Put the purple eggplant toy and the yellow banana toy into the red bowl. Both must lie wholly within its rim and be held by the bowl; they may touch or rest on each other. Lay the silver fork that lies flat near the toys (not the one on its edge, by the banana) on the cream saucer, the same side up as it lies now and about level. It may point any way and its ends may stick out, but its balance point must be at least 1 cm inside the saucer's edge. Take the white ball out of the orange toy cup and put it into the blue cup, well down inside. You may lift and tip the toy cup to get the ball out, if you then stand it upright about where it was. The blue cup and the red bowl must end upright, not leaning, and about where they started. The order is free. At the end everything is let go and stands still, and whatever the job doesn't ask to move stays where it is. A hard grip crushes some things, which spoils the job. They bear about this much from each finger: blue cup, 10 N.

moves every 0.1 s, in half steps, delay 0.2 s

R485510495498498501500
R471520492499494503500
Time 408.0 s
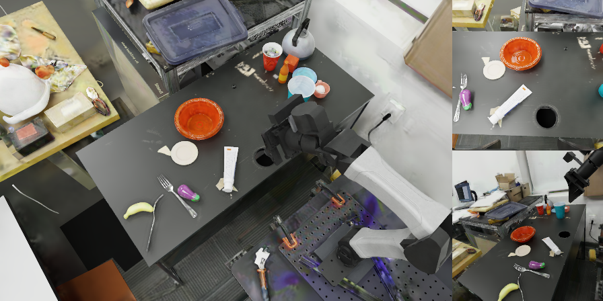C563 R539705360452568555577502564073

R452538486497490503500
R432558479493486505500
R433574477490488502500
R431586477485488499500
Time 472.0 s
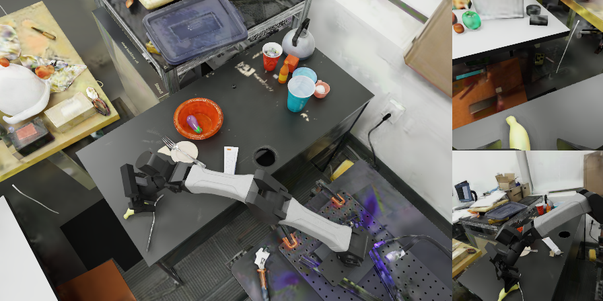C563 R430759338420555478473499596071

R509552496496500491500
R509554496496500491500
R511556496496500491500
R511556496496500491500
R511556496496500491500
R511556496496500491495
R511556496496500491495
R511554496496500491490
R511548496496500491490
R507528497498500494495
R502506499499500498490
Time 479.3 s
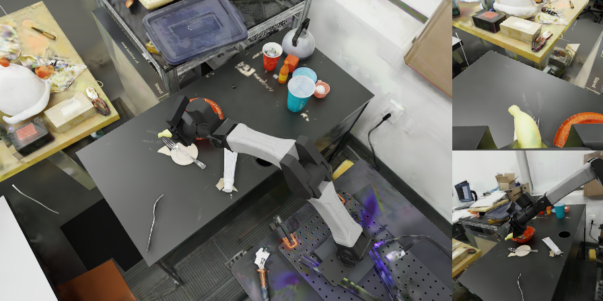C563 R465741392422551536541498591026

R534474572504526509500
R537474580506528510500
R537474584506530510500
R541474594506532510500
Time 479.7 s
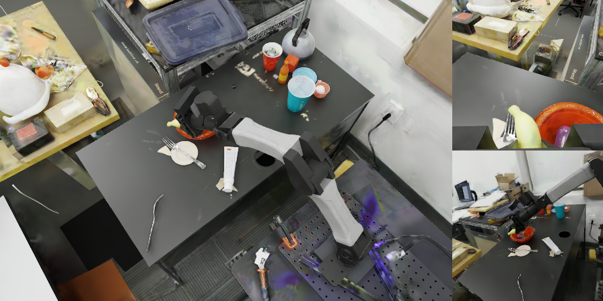C563 R471741401427552545552500585026

R531474580506526510500
R534496581503526507500
R539526579497528503500
R537542578496528500500
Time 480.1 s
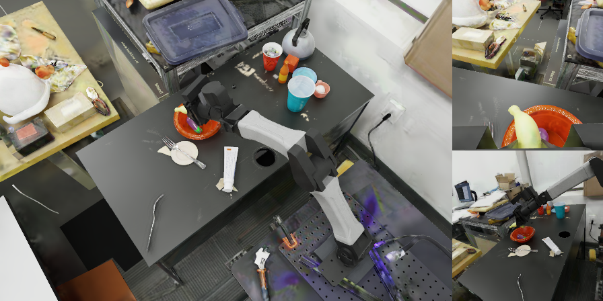C563 R477736411432548555563500578026

R532582561489522494500
R526616539485516489500
R520626518482510486500
R513622506482506486500
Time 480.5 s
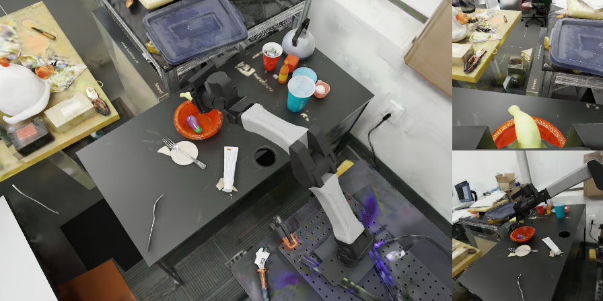C563 R481735421437545563570500571026

R510604505485504489500
R507582508488504492500
R505570509491504493500
R505564509492504495500
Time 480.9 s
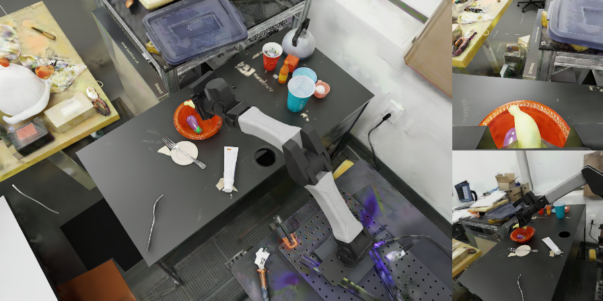C563 R482747420440553560571501570026

R509566507491504493500
R508570505491504493500
R510572505491504493500
R510574503490504491500
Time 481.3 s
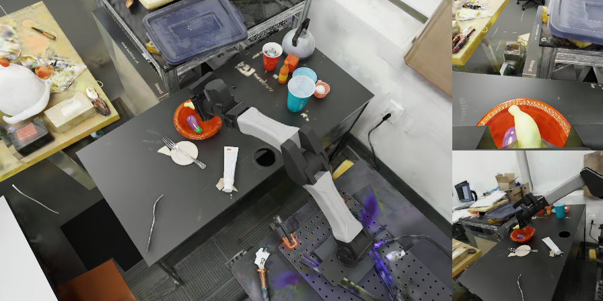C563 R482749421440553560571501570026

R510572503491504493500
R510568503491502493500
R510562503491502493500
R508558503492502495500
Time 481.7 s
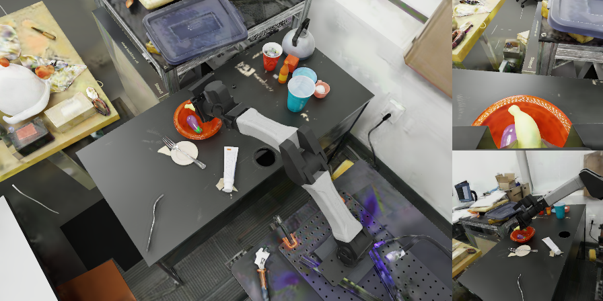C563 R482751421441554560572501570026

R508556503492502495500
R508556505492502495500
R508556505493502494500
R510552503493502494514
R511538500494502496514
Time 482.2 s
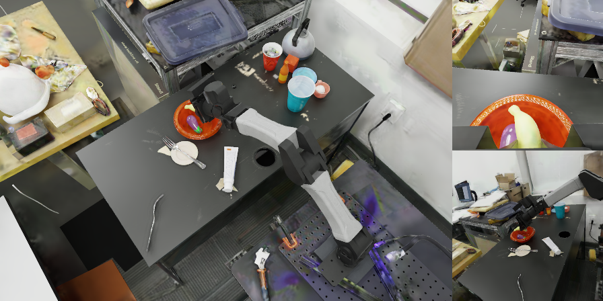C563 R482754421441555559572501570026

R508516503497502499510
R504496505
R500492504
R496492501
